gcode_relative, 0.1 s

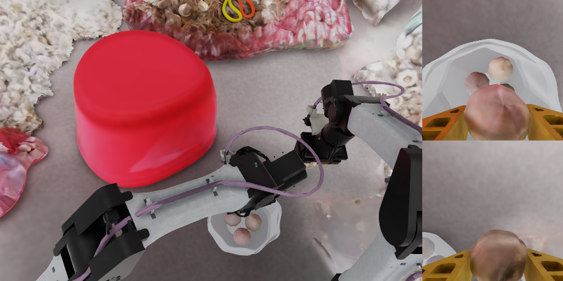R 342 -308 130, 5 6 -100, -2 -100 -6, 39. L 243 -127 147, 28 -8 -96, 23 -96 15, 44. Camera -4 5 870, 48 -8 -88, -4 -100 6

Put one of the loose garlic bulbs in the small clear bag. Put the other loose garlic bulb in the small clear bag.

T1 G91 G1 X-0.2 Y0.4 Z0.2 A0.0 B0.2 C0.0 S34.2
T2 G91 G1 X-0.1 Y0.4 Z-0.2 A0.0 B0.0 C0.0 S39.3
